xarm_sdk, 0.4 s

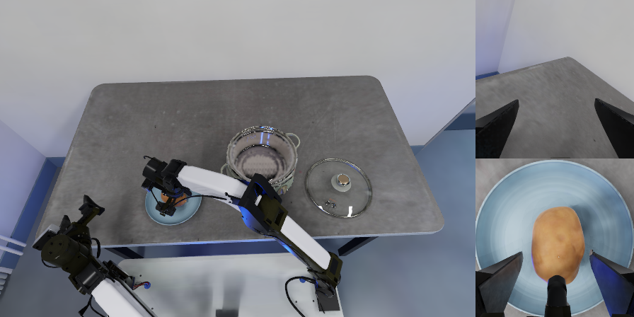R 268 163 42, 14 20 -97, 90 -43 4, 77. L 198 423 153, 88 42 -22, 48 -75 46, 88. Camera -91 -46 867, 52 -1 -85, -4 -100 -1
right.set_servo_cartesian([268.4, 162.7, 42.4, 177.7, -13.8, 65.4])
right.set_gripper_position(743)
left.set_servo_cartesian([197.8, 422.7, 153.2, 116.2, -59.4, 92.6])
left.set_gripper_position(850)

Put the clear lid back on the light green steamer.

right.set_servo_cartesian([266.6, 159.5, 66.8, 177.6, -14.1, 65.4])
right.set_gripper_position(751)
left.set_servo_cartesian([197.8, 422.8, 153.1, 116.3, -59.4, 92.5])
